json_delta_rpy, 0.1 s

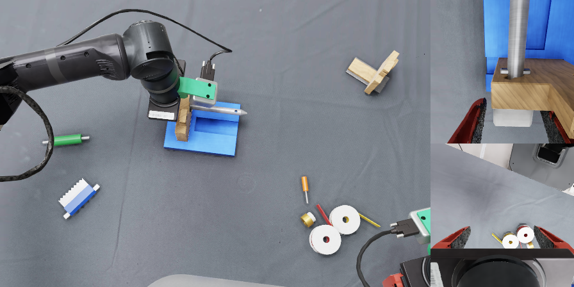R 194 -266 194, -11 1 -99, -32 95 4, 98. L 469 146 79, 0 -7 -100, -100 4 0, 46. Camera 206 41 921, 22 2 -97, 9 -100 0

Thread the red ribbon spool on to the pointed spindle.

{"right": {"position": {"x": 2.1, "y": 3.8, "z": -5.1}, "rotation": {"roll": 0.0, "pitch": 0.5, "yaw": -0.9}, "grip": 0.74}, "left": {"position": {"x": -0.1, "y": -0.1, "z": 5.9}}}
